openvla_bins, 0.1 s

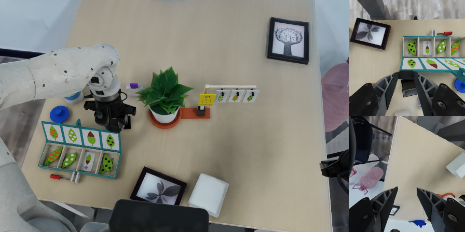R 409 120 799, -8 11 99, -98 19 -10, 43. L -185 33 945, -4 64 77, -99 -13 6, 32. Camera 988, 0 -43 -90

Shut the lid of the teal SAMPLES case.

128 128 128 128 128 128 136 128 131 125 128 128 128 94
